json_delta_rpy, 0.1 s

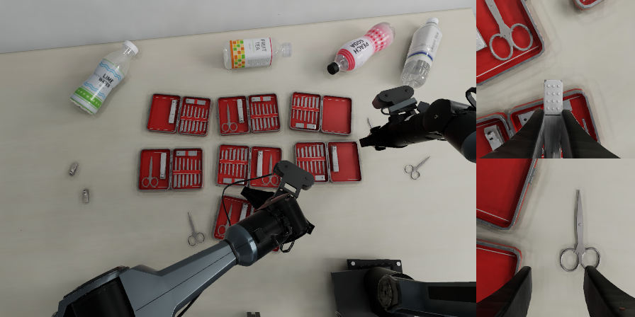R 336 -371 53, 18 2 -98, 16 -99 0, 43. L 191 -89 59, 13 -9 -99, -59 -81 0, 13. Camera 156 -4 702, 24 -1 -97, -9 -100 -1

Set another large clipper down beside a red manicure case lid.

{"right": {"position": {"x": 0.6, "y": -2.4, "z": -0.6}, "rotation": {"roll": 0.0, "pitch": -0.3, "yaw": 0.3}}, "left": {"position": {"x": -3.1, "y": -12.8, "z": -1.9}, "rotation": {"roll": -0.3, "pitch": 0.0, "yaw": -1.2}, "grip": 0.00}}
